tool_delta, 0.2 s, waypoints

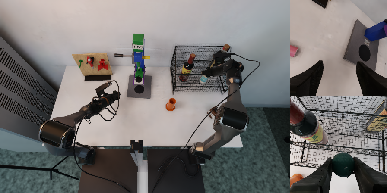R 382 736 537, -8 87 49, 99 1 14, 36. L -173 860 443, 24 73 64, 84 -49 24, 55. Camera 965, 2 89 46, 100 -2 0

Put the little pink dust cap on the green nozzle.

R502505500498502501486 L506482505515498478499
